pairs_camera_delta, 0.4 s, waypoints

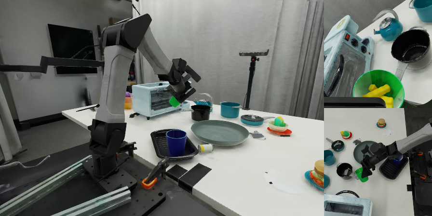R 80 -52 856, 31 21 93, 60 72 -36, 67. Camera 327, -3 -97 -26

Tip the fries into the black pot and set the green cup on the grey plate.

position x=+35 y=-5 z=+46 rotation rx=+0.4 ry=-0.2 rz=+17.4 grip=-5
